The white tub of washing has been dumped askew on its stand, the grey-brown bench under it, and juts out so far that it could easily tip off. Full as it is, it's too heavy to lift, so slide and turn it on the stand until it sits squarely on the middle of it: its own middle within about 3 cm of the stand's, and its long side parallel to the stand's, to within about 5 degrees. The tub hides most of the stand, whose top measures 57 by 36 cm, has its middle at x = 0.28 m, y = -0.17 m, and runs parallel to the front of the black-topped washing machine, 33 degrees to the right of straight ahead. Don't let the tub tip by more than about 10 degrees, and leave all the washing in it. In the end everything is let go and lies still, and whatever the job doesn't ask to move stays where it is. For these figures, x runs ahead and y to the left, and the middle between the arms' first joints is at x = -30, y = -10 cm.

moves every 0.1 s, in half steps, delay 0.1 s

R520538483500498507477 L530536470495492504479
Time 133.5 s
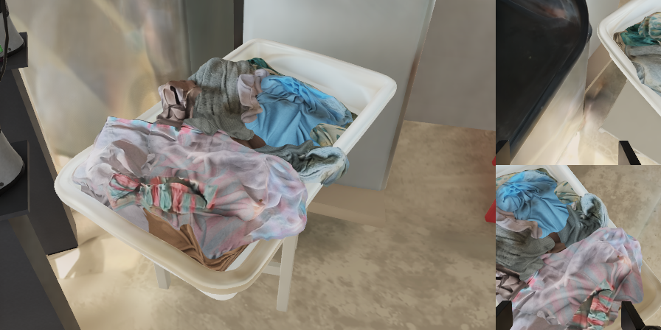C541 R460554432543589518536501407088e315506394 L396553599545588516534499406088e261506531

R540576462498496513477 L561574441488484509479
R559610444497496518480 L587606408485478511482
R574630430495494521490 L605624391482476514493
R580636422493494522500 L605630384481476513500
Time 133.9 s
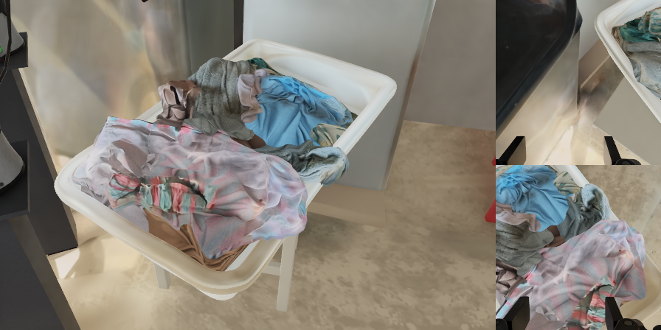C541 R463563429538591519537504407065e320501394 L402562591541590515541497409067e266502532

R580636418492494521500 L602630381481476513500
R581634413490494520500 L594628375479474512500
R581630410490492520500 L589628372479474512500
R581628410490492520500 L583624367479476512500
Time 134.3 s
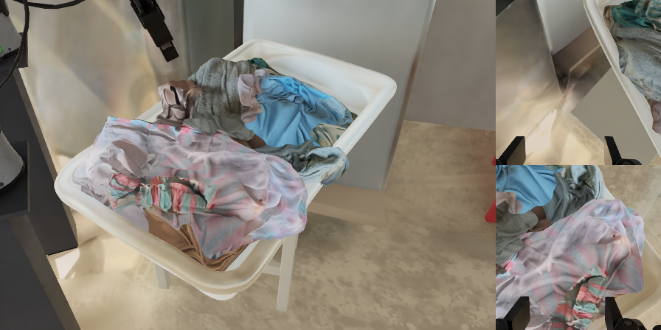C541 R471584419528594519538508408065e338489396 L414581573532594512551493414068e281490537

R581628413490492520500 L581622363479476512500
R580630415490492520500 L575622357480476510500
R580632415493492520500 L571626353480476510500
R578636411491492518500 L563628350480476510500
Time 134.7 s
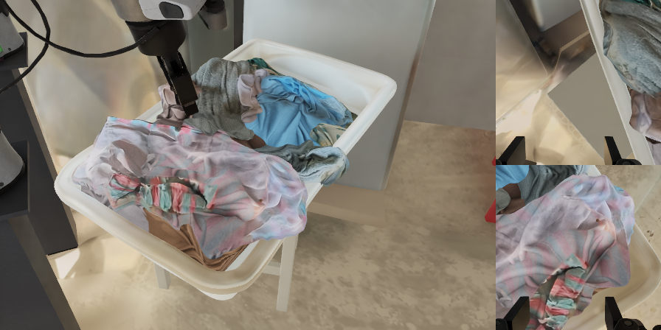C541 R478602407518597518539510409065e363481399 L422600555525596508561491421068e302482540

R577640405490494517500 L558630354480476510500
R575644401488492516500 L553632357480478510500
R573646400487492518500 L549632360478478509500
R560608422488492513500 L542596392481484506500
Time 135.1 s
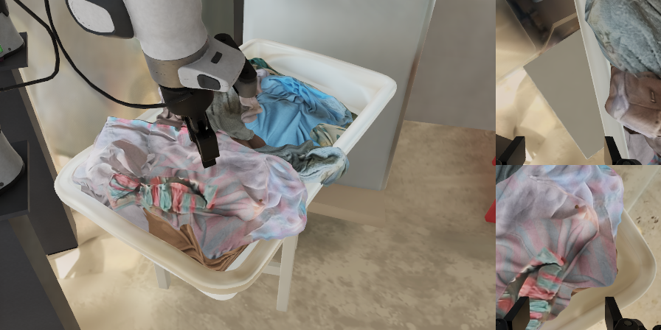C541 R485621396509598519540514409065e391481408 L427618535519598505569490429068e325480545

R554614423489492512500 L539602390478484506500
R550620428493492512500 L534610386480482507500
R548636424498494513500 L527630376481480506500
R548654418499494514500 L519648363481480509500
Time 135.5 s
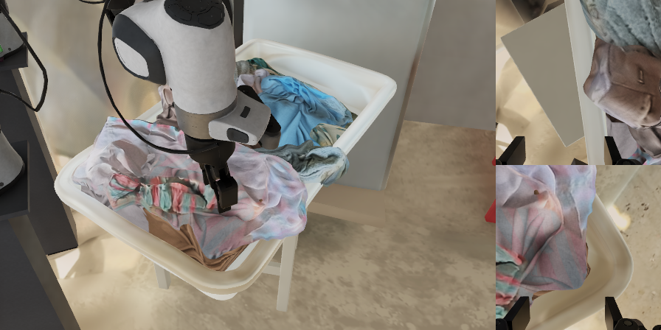C541 R490637386503599513541511410065e414491417 L429633520516599500575488435068e349485554

R546672424501494516500 L513666371483484510500
R544684433501494513500 L512676385487486508500
R538638456503496510500 L517630423492490504500
R532588476504496505500 L520582455494494501500
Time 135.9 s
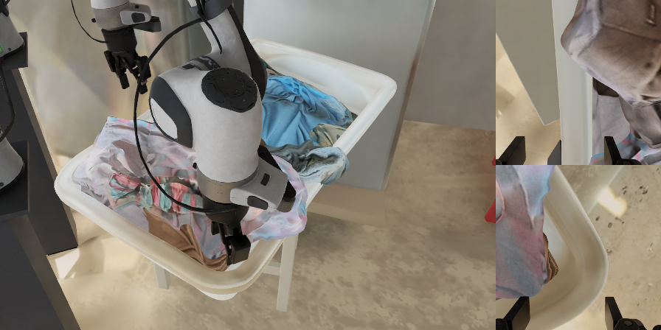C541 R493659375495599511542512410065e433506416 L428655503511599494580488442068e370498551

R532540491 L525534479
R530506502505498496500 L531502495498498493500
R527492507506498495500 L527488500499498492500
R521492505506500495500 L520486497499498494500
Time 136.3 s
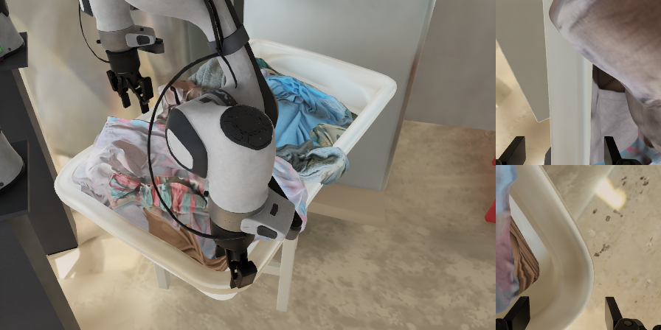C541 R495668373492599510542512410065e440515415 L429664499509599492582488443068e378506547

R514494505505500496500 L511490495
R505496504 L504492495
R499498502 L500494497
L497496500
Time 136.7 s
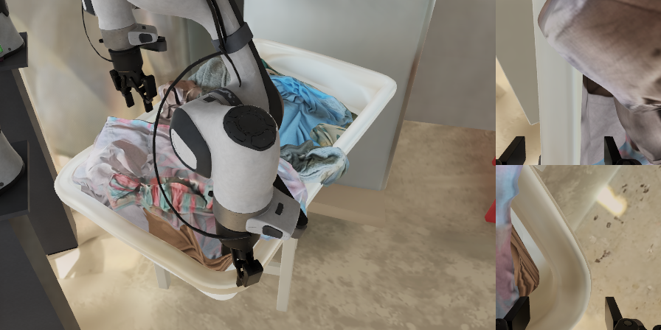C541 R497667373494599512543513411065e440515415 L431663498511599492582486444068e378506547

R498498503 L498496503
R498498503 L498496506
R498498503 L496498505
L496500505
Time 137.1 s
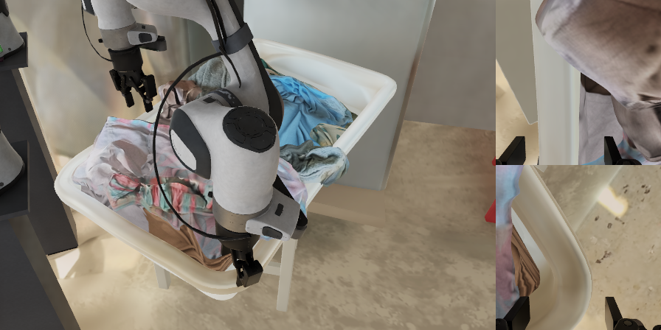C541 R497668373494599512543514411065e440515414 L431662498511599492582486444068e378506547

L495500504
L493500502
L493500502
L496500502
R496500499
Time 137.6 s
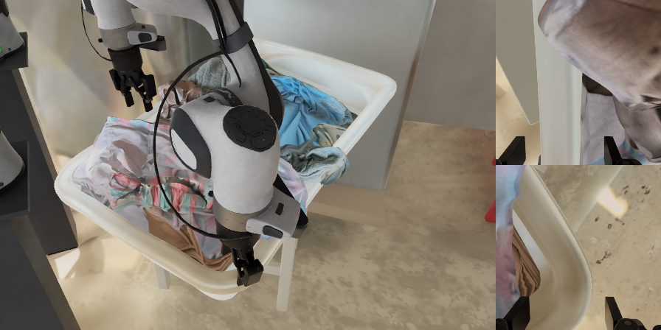C541 R498667373494599512543514411065e440515414 L431662498511599492582486444068e377506547

hold
hold
hold
hold
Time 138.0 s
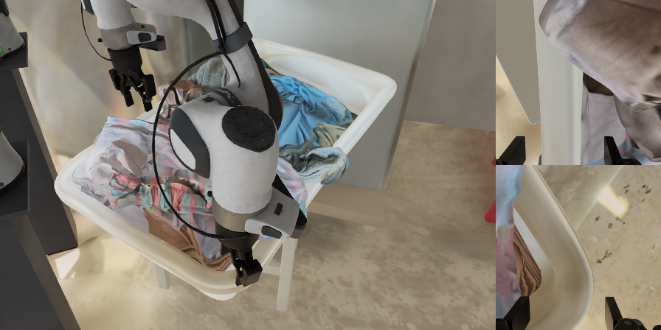C541 R497667373494599513543514411065e440515414 L431662499511599492582486444068e377506547

hold
R503528502 L498534503
R502558507 L495568504
R504582505500498500500 L494592501
R504600498 L494610491
R508594489 L502604484
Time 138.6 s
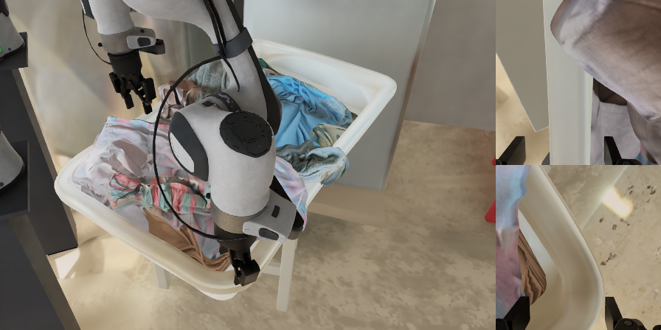C541 R496672376494599514542516411065e441516414 L429667501511599494582487444068e379508543

R515584483 L510592483
R517574487 L515574483
R517574490 L516558485
R518570493 L514544488
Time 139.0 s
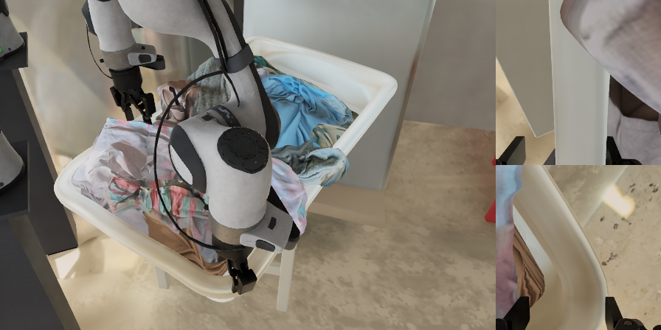C541 R495676375493599515542516411065e443519412 L428677501510599494582488444068e383515538

R518568493 L511534488
R518564496 L508528489
R518560496 L508524489
R518560496 L508522489
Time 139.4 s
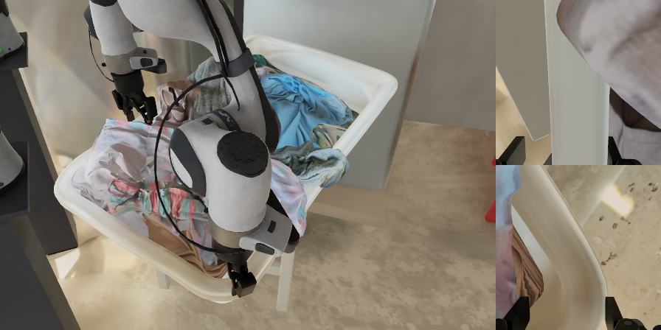C541 R495677375493599514542516411065e443520411 L429679501511599494582487444068e384517536

R518558496 L507522490
R518558496 L505518494
R518558496 L504512495
R518558496 L504508495
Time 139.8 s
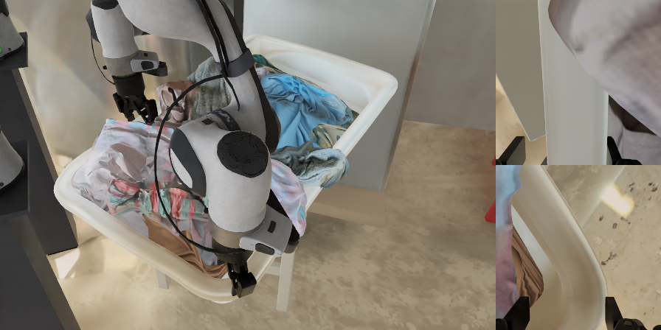C541 R495677375493599514542516411065e443520411 L430681500511599492582487444068e385519536

R518558496 L504506495
R518558496 L504506495
R518540496496496499506 L504506495
R519522494496496499506 L504506495
R520506493496496499506 L504506495
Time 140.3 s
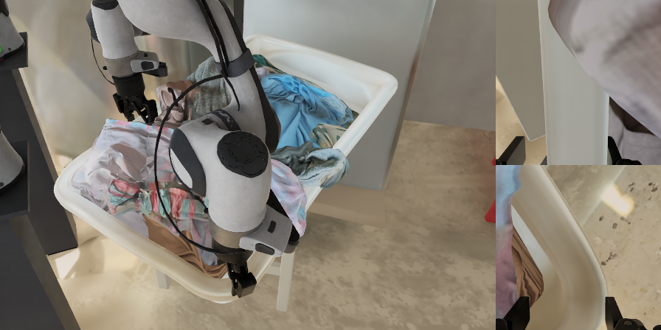C541 R495677375493599514542516411068e443520411 L430682500511599492582487444068e385520536

R521490488 L504504495
R519484484 L500504490
R515478479 L500502490
R510492480 L499502492
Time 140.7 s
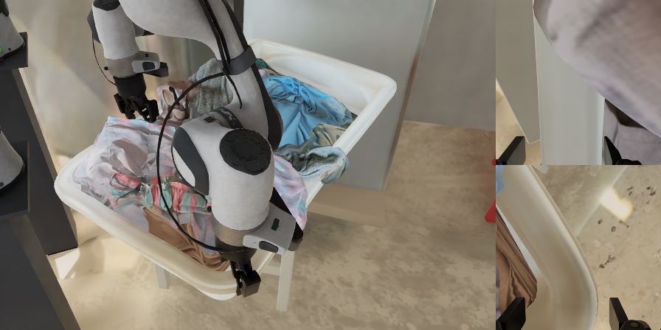C541 R497676375495599514543515411072e443520411 L430682500511599493582487444068e386520536

R506510485 L499500492
R500532493 L499500492
R498548496 L499500492
R497564498 L499500492
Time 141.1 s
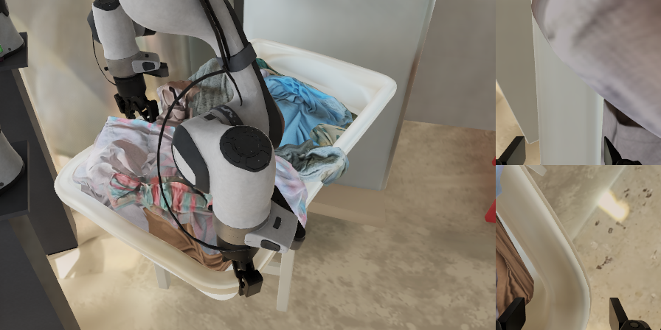C541 R498675374495599514543514411072e443520411 L430682500511599492582486444068e386520536

R502574497 L498500493
R509562492 L498502493
R512548487 L496502495
R515534486 L497502498
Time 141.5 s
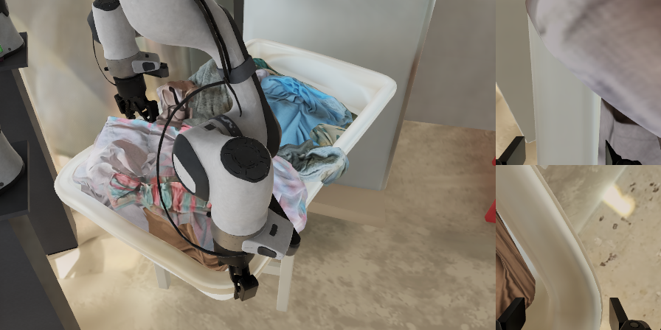C541 R496681376493599514543516411072e445523411 L431682500511599492582486444068e386520536

R518524486 L496502499
R517522487 L496500499
R517522487
R513520489
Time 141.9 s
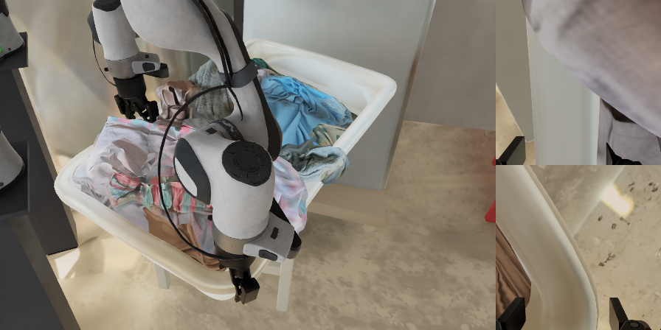C541 R496682375493599513543515411072e446524411 L431682499511599492582486444068e386520536

R508518493
R504512495 L496500502
R503504500 L498500503
L496500505
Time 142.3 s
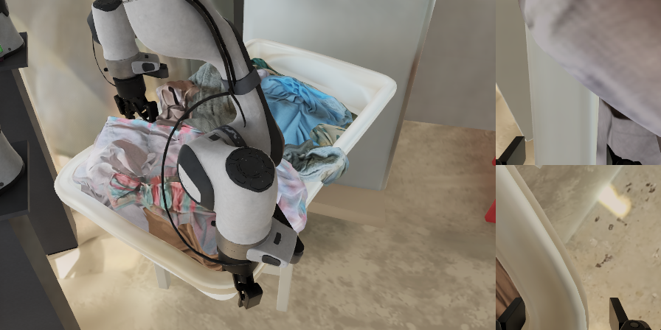C541 R498685374493599512544514411072e447527410 L430682499511599492582486444068e386520536

R500496497 L499500504
R500496497 L499500504
R500496497 L499500504
R498496499 L499500504
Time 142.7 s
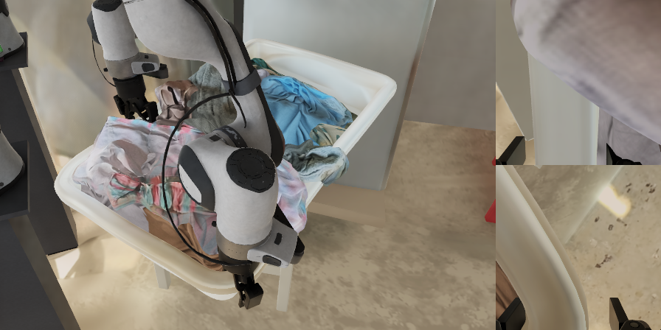C541 R498685374493599512544514411072e447527410 L430682499511599492582486444068e386520536

R498496499 L499500504
R498496499 L499500504
R498496499 L499500504
R498496499 L499500504
R498496499 L499500504
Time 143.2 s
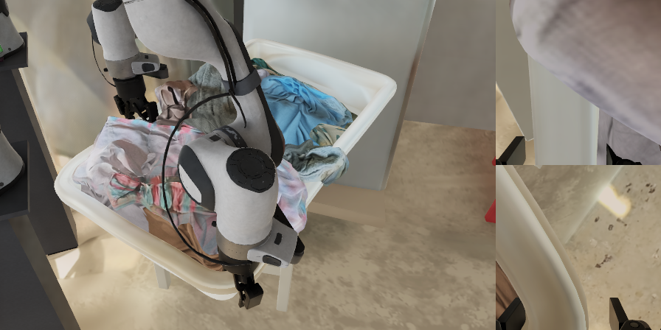C541 R498685374493599512544514411072e447527410 L430682499511599492582486444068e386520536

R498496499 L499500504
R498496499 L499498504
R498496499 L499498504
R498496499 L499498504
R498496499 L499498504
R496496499500500500460 L500498503500498500460
R494492501500500500460 L502496504500498500460
R492490501500500500460 L505492504501498498460
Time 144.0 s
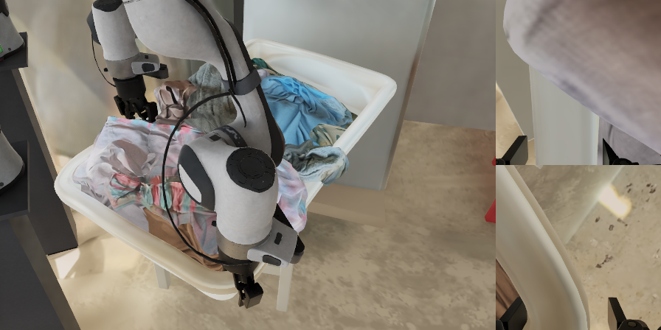C541 R498685375493599513544515411064e447527410 L430682499511599492582486444059e386520536

R492496494498500499460 L504494508501498498460
R480500490496500499460 L512494521502498501460
R467502491496500499460 L522492534502500501460
R448500494496502499460 L534486552503500500460
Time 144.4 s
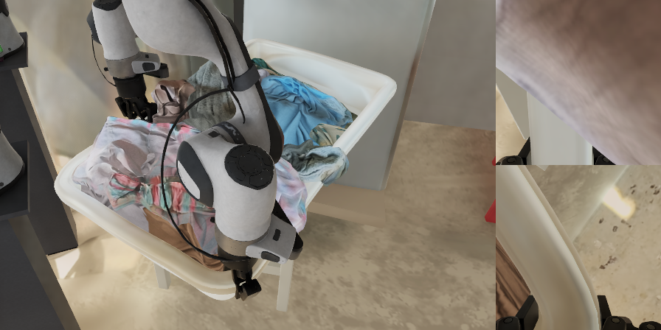C541 R497684376494599514544515411052e446526410 L431682498511599491582486444046e386520537

R428502497 L546484569
R418498500496504502490 L546482576507504498490
R410496501496506505490 L547480582508504496490
R402494502497506508490 L546480586511506495490
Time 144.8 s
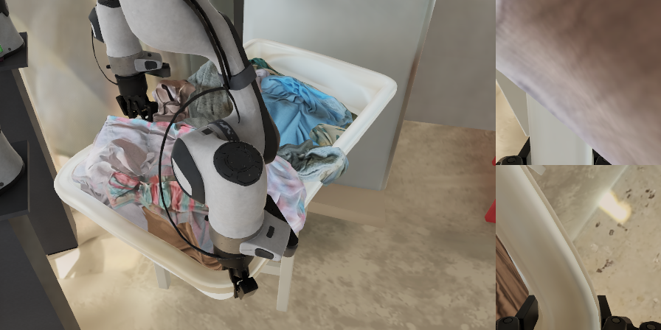C541 R496684377497599513543513411052e445524410 L431681499509599488581486444046e387520542

R399494503497508508490 L548478587512506494490
R394496506497508508490 L553472593512506494490e490476537
R386498510498510509490 L554470599515508493490
R385502512498510509490 L555472600515508493490
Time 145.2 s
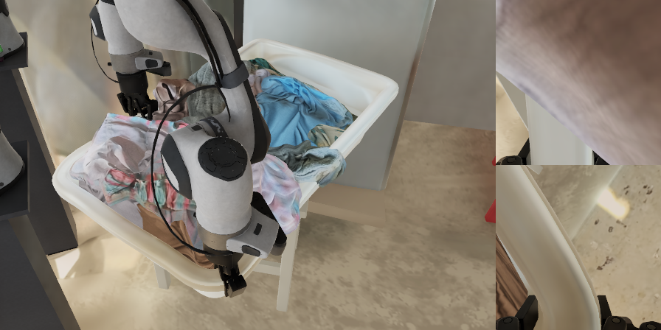C541 R492684377498599512540511409053e444522410 L430681502507599488579487441046e388520545

R386502513498510509490 L557470599515508493490e488472541
R385504515498510509490 L561464602516508492490e485470541
R381502520499512512490 L563462606516510492490
R375500522499512512490 L566460613516510492490e482466549
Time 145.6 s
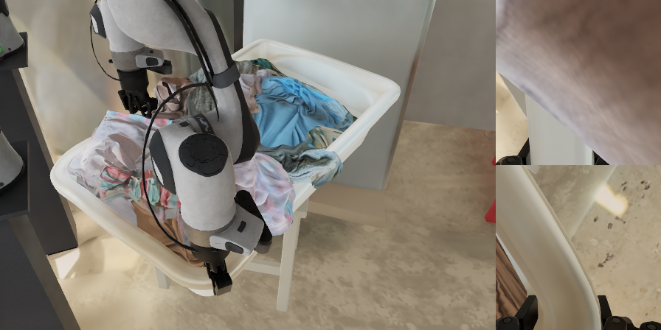C541 R487683378500599510537509408053e443520409 L429681505506599488578488438046e388520549

R367502529501514513490 L567456619517512490490
R370500529501512513490 L570456618517512490490e479464549
R369504533501512513490 L571452619517512490490
R379498530499510512490 L571450609515510489490
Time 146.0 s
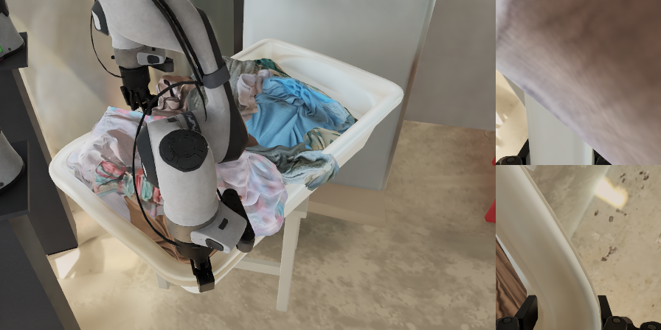C541 R479684380500600510531509405053e442518409 L429681510504599490574490434046e388519552

R384496526500508510490 L568446600514508488490
R389492523498506509490 L570444591514508488490
R389490523498506509490 L571440589515508486490e471456526
R381494524499508512490 L571442592515510486490
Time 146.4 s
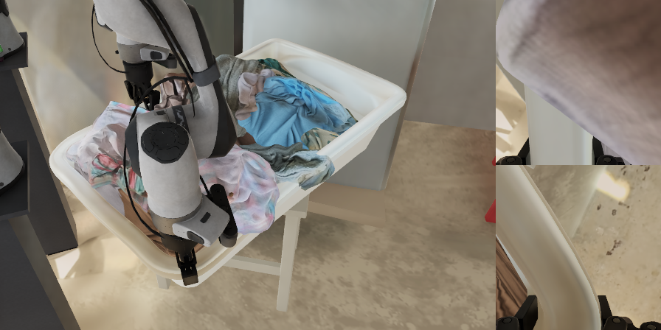C541 R473683383501600509526509404053e440516408 L430681516502600491571492430047e387519557

R383498524499508512490 L571446589513508485490
R386500520497506510490 L571448582513508485490
R387498519497506510490 L574446579513508485490e474462515
R382498522497506510490 L577442581513510485490
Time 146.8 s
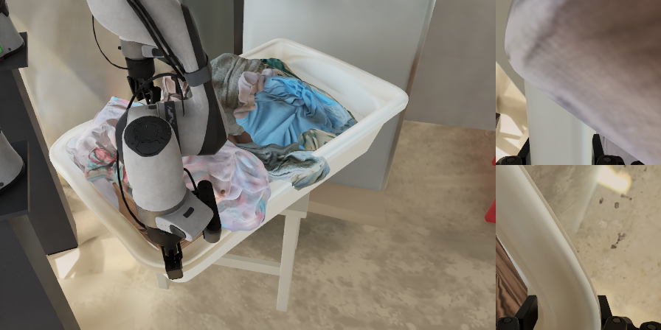C541 R466683386501600509521508403053e439514406 L430680522501600493568494427047e387518561

R379498523497506510490 L577446581512510484490
R380498521497506510490 L578448577512508484490
R381500520496506512490 L578454572512508484490
R383504518496504512490 L579454568512508484490
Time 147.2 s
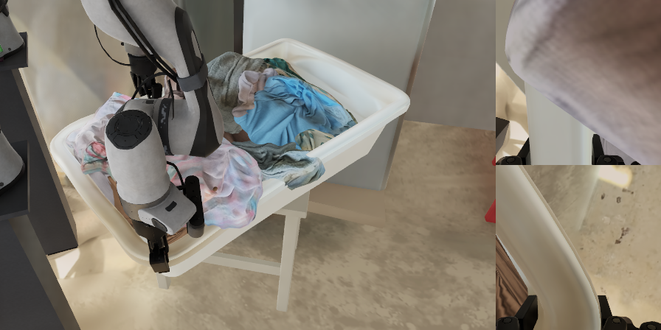C541 R460683390502600509516508402053e439514402 L430680527500600494564495423047e386517563

R383504518495504514490 L581450565512510484490e480472507
R379500523495506514490 L585446570513510482490e478470509
R368500527495508514490e505496551 L588446577513512482490
R366504531495508514490 L589448575513512482490
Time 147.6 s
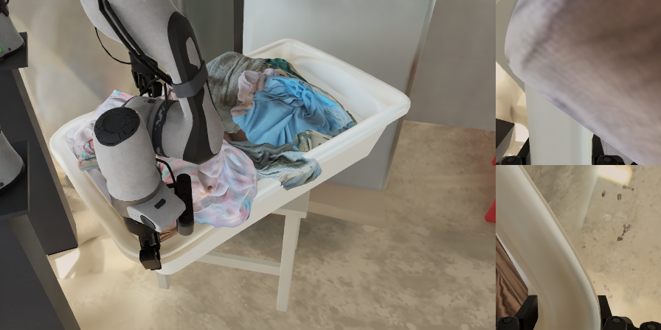C541 R455683392503600508512508401053e438514402 L430680530500600495562496421047e386517565

R374500526494506515490 L587446567511510481490e477470511
R373500531495506516490 L592442567511512481490
R374500529497504518490 L590444563510510480490
R369496533498506516490e495492554 L591440565510512480490e476468509
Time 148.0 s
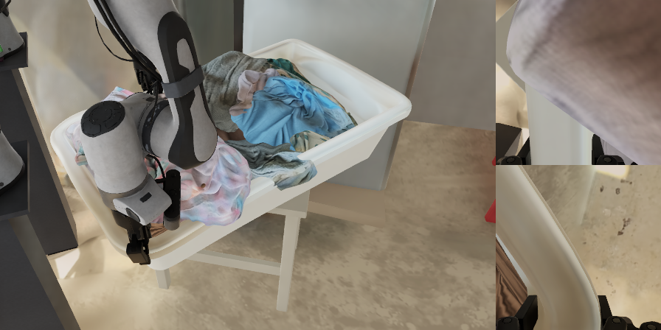C541 R451683394504600507509506401053e439513408 L431680534499600496559497419047e385516567

R360494539498508516490e492488561 L593436569510514480490
R366494538498506516490 L593440563510512480490
R375498532498504516490 L590442553510510480490
R381500527498502516490 L590450543508510479490
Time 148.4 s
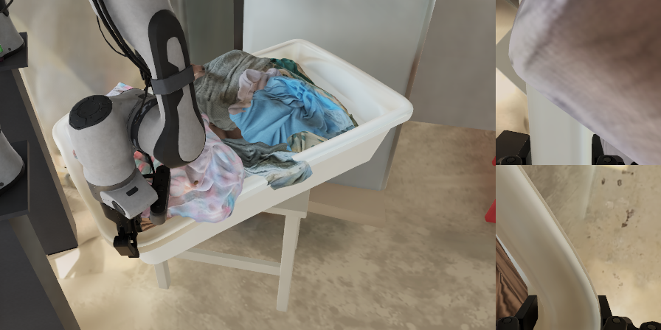C541 R444683399503600507502506400053e439513413 L432679540500600497555498416046e385516569

R387502526499500514490 L589456538508508479490
R387504526499500514490 L588460535505508479490
R381504530499502514490 L590460536505510479490
R376502533501504516490 L590456539505510479490
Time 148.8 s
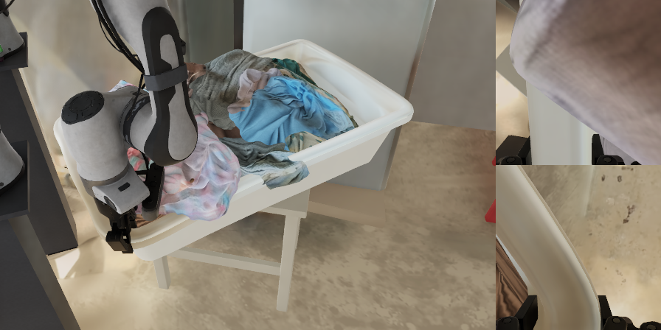C541 R441683401504600506500506400053e438512417 L433679542500600498552498415047e384516571

R373498538500504517490 L592452540505512479490
R372500540500504517490e495502551 L593456539505512479490
R370496541500504517490e492500551 L593454536505512479490
R364496547500506517490 L595456540505514479490
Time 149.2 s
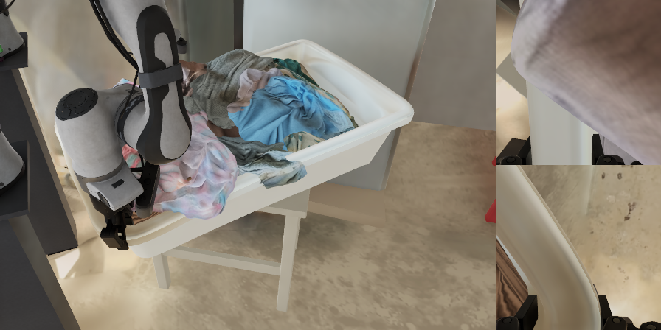C541 R438683404504600506497506400053e438512420 L433679545500600498550498413046e384516572

R364492549501506518490e487494555 L594456537505514479490e489486505
R366490548501506518490e485492551 L593452536505514479490
R377486539501502518490 L590454526504510478490
R386482533501500516490 L589456518504508478490
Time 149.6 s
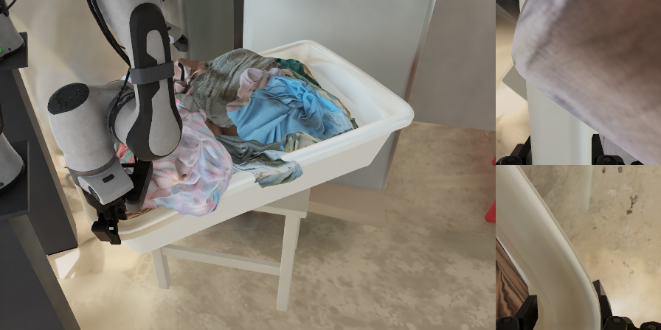C541 R433682407504600506493506400053e437512423 L434679549501600499546499411046e383516574

R393486528501500516490 L588462512504508478490
R398484524501498516490 L587462510503508480490
R402486525499498514490 L587458507503508480490
R401486527499498514490 L587460507501508478490
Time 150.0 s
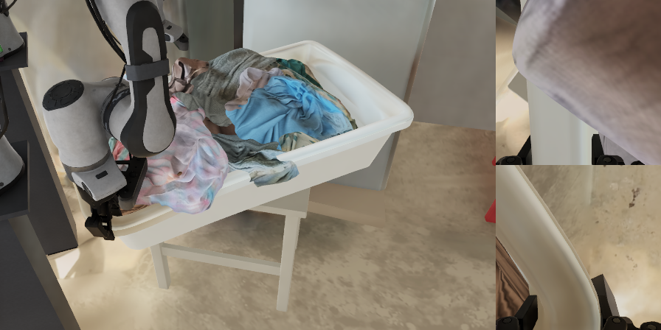C541 R430682410503600506490506401053e437512426 L434679551501600500545499411047e383516575

R400488531499500514490 L587458507501508478490
R405492527501498513490 L586462504501508478490
R411496526501498513490 L584462500501508478490
R415494524501498513490e489498539 L584462497501508478490
